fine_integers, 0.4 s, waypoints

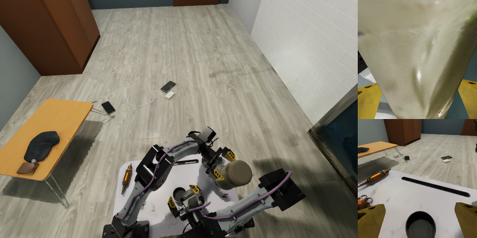R 102 -23 137, 90 39 -20, 40 -92 2, 86. L 181 -241 144, -72 -68 -15, 69 -72 1, 94. Camera -92 -10 881, 62 -4 -78, -9 -100 -2
10154,-2349,13709,-22129,-4816,-18107,8622,18107,-24092,14412,19257,7582,-16473,9393

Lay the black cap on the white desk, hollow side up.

10167,-2376,13727,-22120,-4805,-18119,8616,18549,-23802,12463,19257,8098,-16536,7948
